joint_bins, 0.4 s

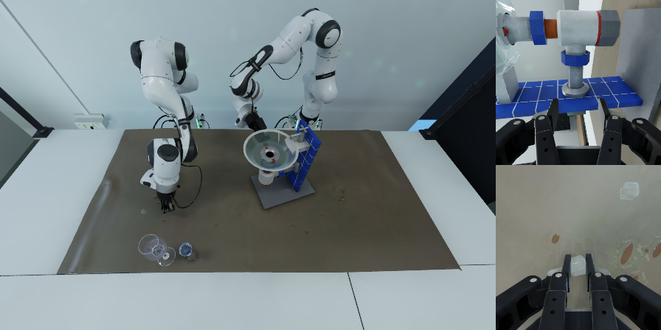R joints 15 25 -10 -107 -21 138 78, 676 -380 36, 20 -28 -94, -82 -57 0, 19. L joints -73 5 -3 -136 80 91 -51, 390 82 174, 88 45 -13, -13 -4 -99, 50. Camera 1044 -33 878, -59 3 -81, 2 100 2

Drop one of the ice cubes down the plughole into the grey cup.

129 92 142 115 133 109 100 0 128 128 128 128 128 128 128 146
